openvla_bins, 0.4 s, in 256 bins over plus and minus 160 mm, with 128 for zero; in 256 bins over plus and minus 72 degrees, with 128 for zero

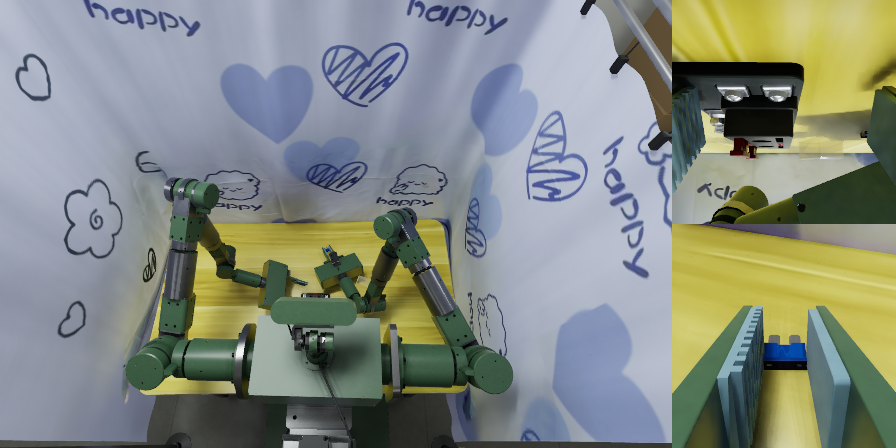R -31 98 1375, -36 -55 75, 92 -34 20, 18. L -115 240 1286, 80 32 51, 3 -86 50, 66. Camera 1252, -1 -50 -86

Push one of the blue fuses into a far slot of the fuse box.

128 126 123 128 129 128 11 128 128 128 128 128 128 197
